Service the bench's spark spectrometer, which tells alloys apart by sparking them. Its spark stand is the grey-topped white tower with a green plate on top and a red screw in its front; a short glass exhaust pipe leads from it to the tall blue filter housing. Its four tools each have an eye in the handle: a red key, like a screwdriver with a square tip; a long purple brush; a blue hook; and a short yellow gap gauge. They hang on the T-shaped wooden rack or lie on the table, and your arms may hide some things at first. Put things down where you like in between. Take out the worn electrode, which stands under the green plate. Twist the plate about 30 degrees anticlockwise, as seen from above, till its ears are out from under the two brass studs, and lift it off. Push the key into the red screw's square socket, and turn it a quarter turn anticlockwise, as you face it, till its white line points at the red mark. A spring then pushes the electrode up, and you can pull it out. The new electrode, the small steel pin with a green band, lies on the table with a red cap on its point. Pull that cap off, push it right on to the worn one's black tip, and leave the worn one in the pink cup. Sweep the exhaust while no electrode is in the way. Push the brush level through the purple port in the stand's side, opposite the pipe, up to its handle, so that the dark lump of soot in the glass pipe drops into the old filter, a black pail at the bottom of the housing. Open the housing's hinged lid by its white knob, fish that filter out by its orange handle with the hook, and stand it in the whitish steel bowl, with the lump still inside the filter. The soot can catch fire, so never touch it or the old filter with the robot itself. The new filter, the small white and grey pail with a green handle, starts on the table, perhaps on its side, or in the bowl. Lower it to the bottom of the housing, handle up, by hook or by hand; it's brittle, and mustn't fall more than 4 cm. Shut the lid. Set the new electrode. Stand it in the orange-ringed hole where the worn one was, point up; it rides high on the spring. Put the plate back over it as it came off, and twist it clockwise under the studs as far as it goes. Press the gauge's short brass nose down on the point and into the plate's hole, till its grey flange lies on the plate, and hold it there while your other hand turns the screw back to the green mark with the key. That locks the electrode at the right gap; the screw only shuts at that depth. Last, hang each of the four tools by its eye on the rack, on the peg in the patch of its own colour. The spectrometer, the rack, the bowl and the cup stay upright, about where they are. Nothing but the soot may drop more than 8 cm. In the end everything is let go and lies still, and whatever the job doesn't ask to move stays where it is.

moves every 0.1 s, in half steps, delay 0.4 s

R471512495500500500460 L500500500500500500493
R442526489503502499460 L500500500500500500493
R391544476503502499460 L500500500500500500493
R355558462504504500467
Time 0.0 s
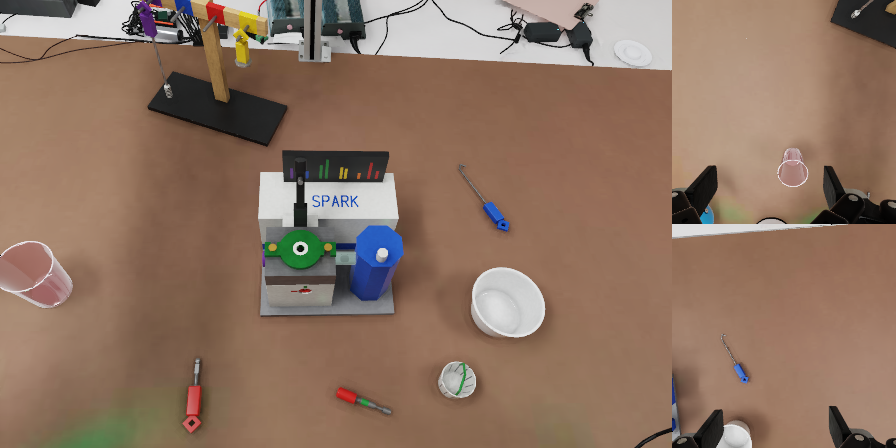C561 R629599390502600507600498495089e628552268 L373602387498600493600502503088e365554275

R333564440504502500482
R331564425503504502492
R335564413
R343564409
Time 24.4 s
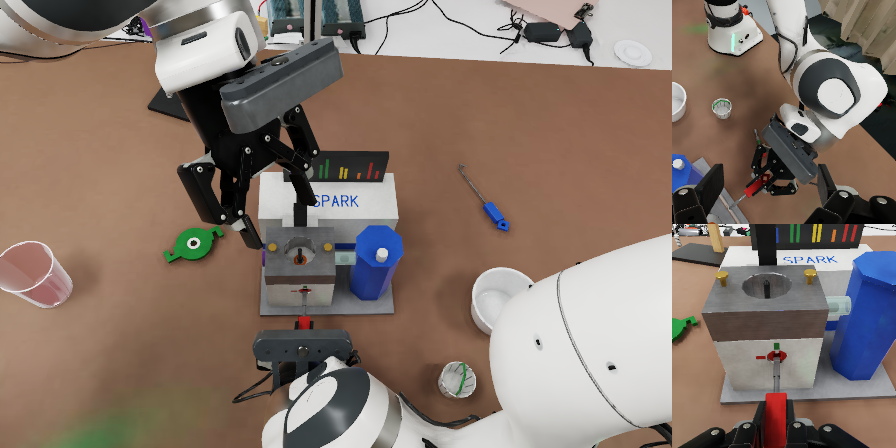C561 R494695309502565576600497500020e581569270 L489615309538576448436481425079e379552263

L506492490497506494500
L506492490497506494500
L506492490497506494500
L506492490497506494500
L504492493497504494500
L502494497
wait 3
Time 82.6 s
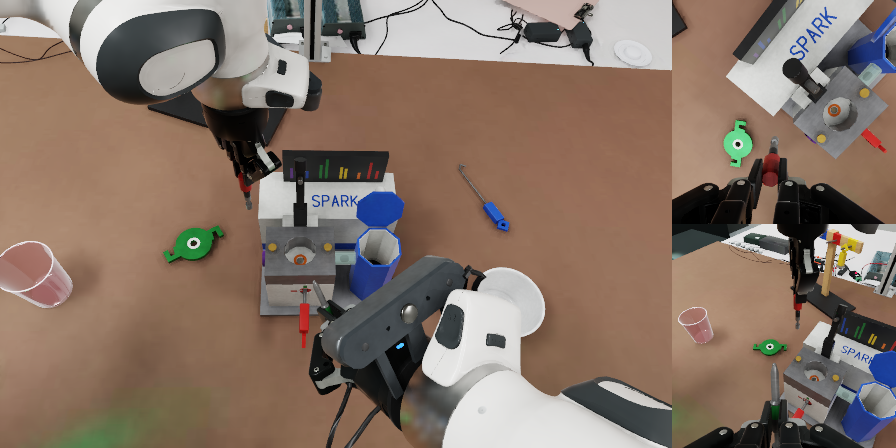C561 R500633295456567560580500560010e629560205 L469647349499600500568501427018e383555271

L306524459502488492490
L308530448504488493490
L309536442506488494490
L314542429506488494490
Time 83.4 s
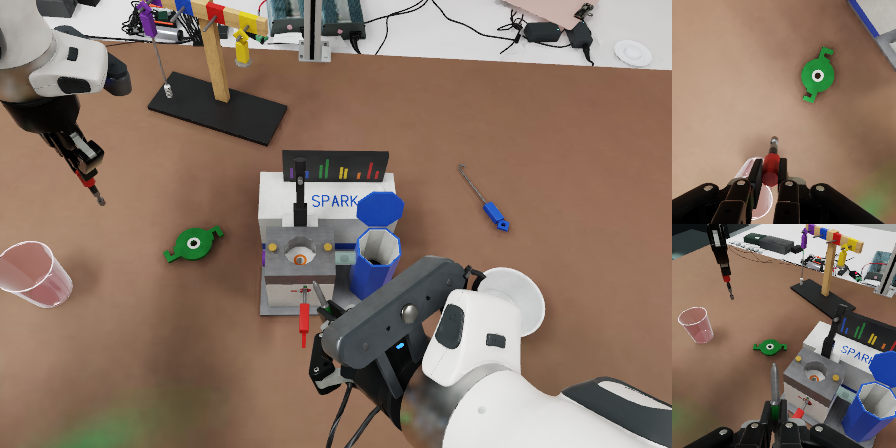C561 R500633295456567560580500560010e629560205 L408652348497600498581501441018e365549246

L424640432508496498490
L462656457507502500490
L483658474
L489626487
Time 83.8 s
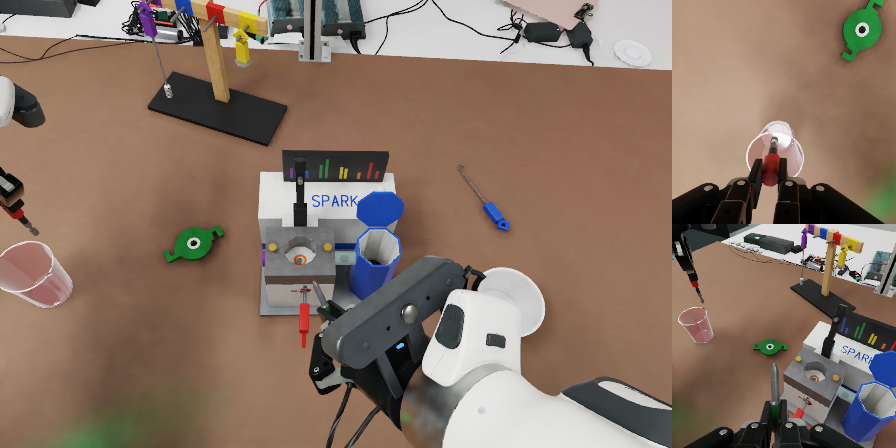C561 R500633295456567560580500560010e629560205 L386660339498600497585500448018e361550235

L490596497
L490572501
L490556501
L491544499
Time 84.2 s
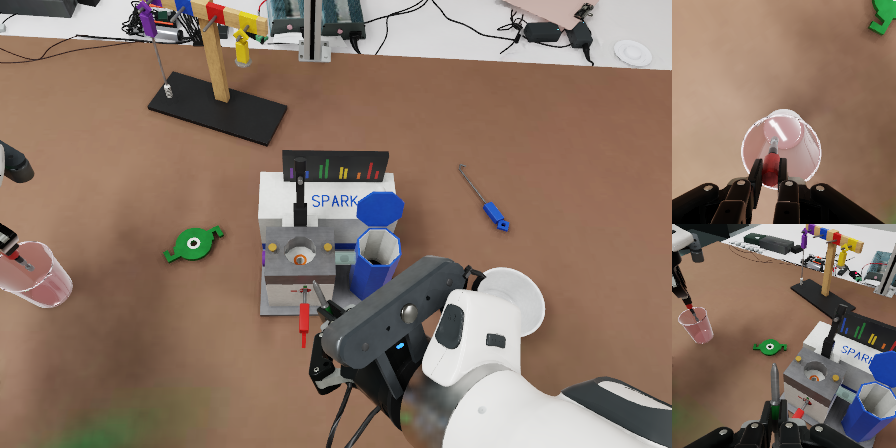C561 R500633295456567560580500560010e629560205 L380682332499600501586501450018e361550237

L489536498
L489534498
L489534496
L498526492502500497490
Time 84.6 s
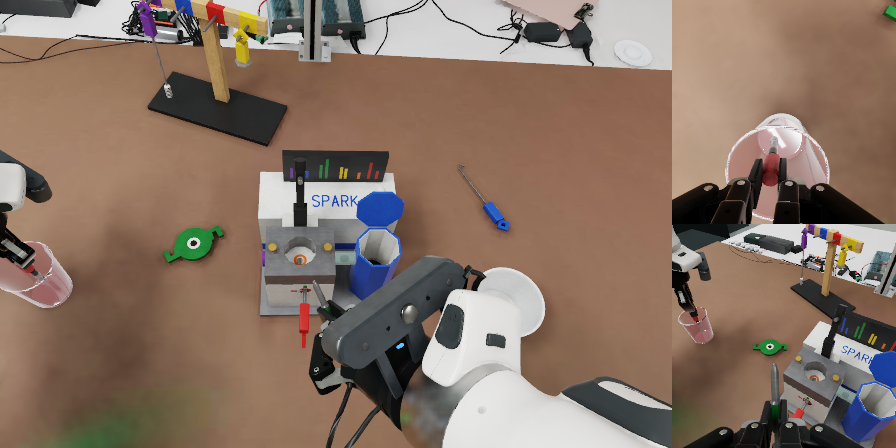C561 R500633295456567560580500560010e629560205 L380690332499600500586501449018e363549247

L508520486
L508518482
L508518482
L508518482
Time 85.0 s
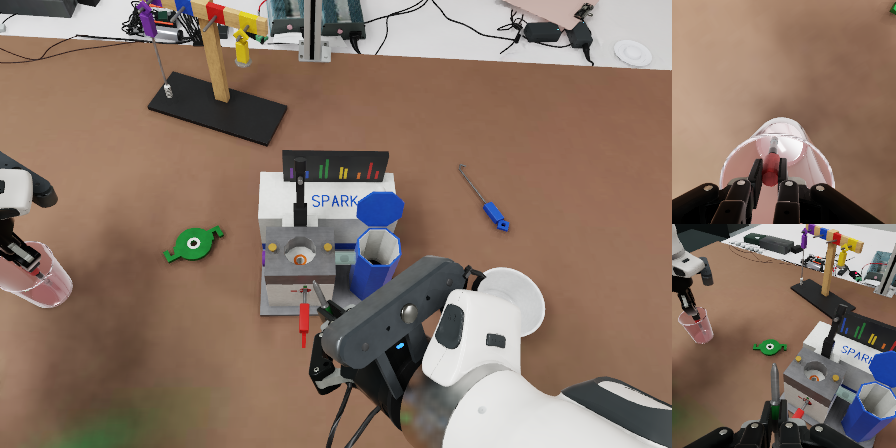C561 R500633295456567560580500560010e629560205 L380694333499600500586501449018e364549252

L508518482
L508518482
L507518481
L507518481
L507518481
L502510485501500498514
L497504489500500500514
L495498493499502502514
L492492498501500503506
L501466491500502500500
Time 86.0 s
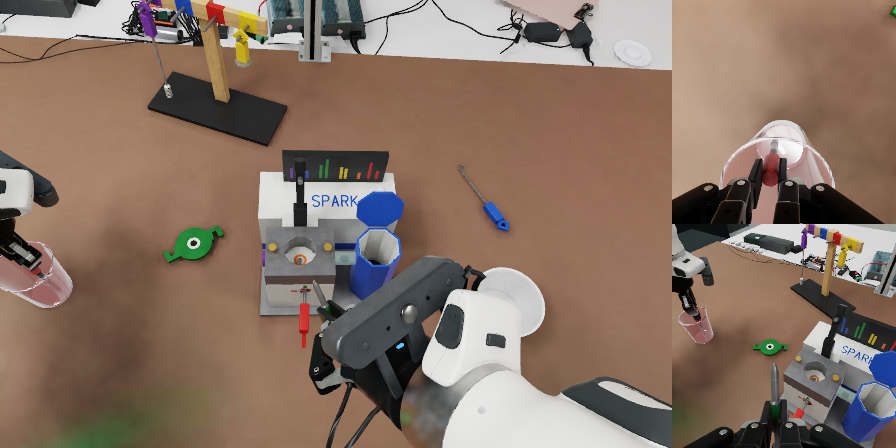C561 R500633295456567560580500560010e629560205 L380694333499600501586501449018e364549252

L507440483499502497500
L534410494506522494500
L561386506515544490500
L584388535525568489500
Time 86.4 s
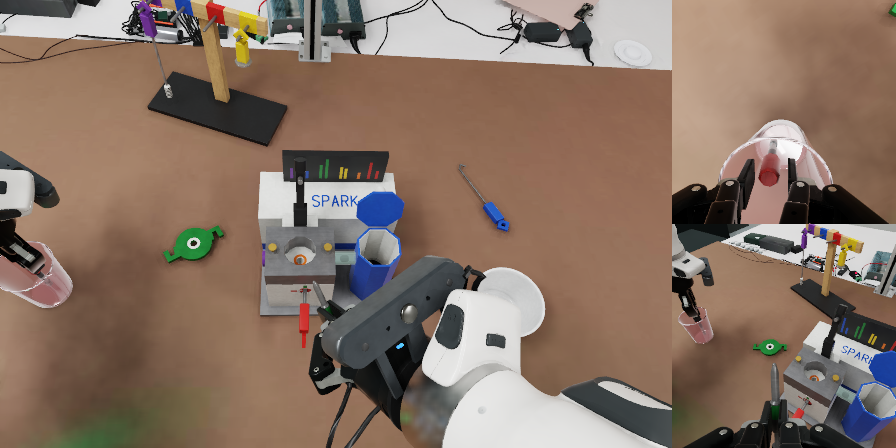C561 R500633294456567560580500560010e629560205 L381694332499600500586501448032e364549250

L591402558532584493500
L587418574532590498500
L580430588533594503500
L570438599533594507500
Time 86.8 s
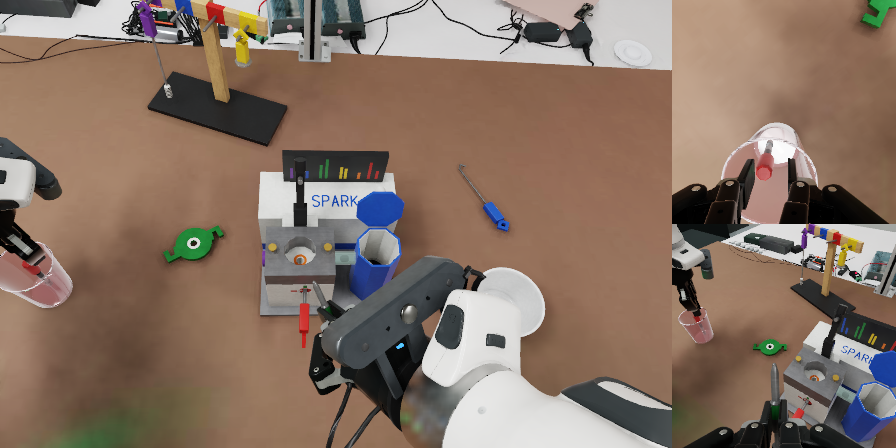C561 R500633294456567560580500560010e629560205 L386685334500600503579502438032e362549245

L564444609534594513500
L555450620534594517500
L551456627535592520500
L547460634537592524500
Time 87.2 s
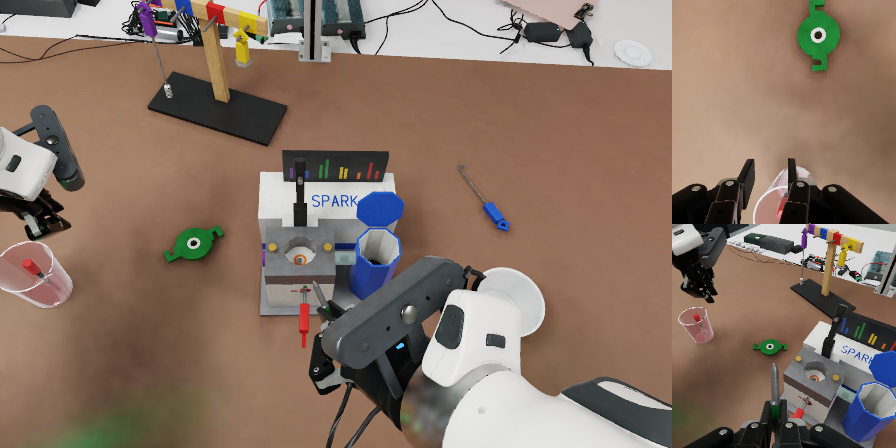C561 R500633294456567560580500560010e629560205 L401671346507598520539516409032e361549242

L542462638538590527500
L539464640538588529500
L535466643539586532500
L528468646543584534500
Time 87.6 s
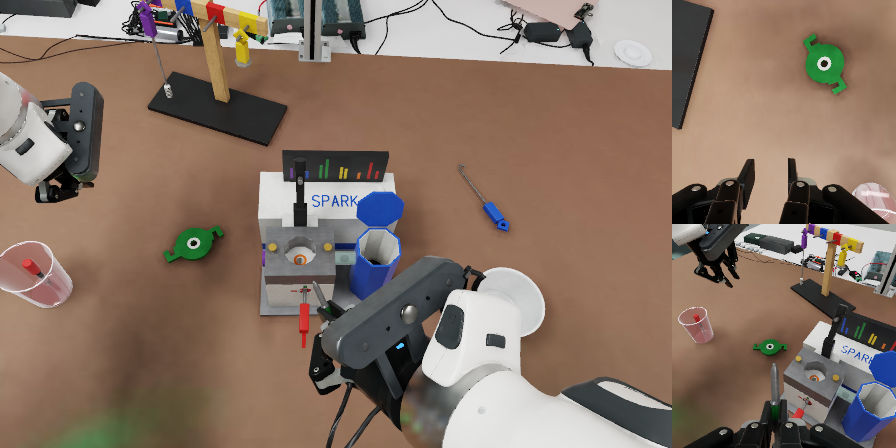C561 R500633294456567560580500560010e629560205 L411662362512593534492535407032e363549249

L523468648543582537500
L516472651544580540500
L514474651547578543500
L507476655547576546500
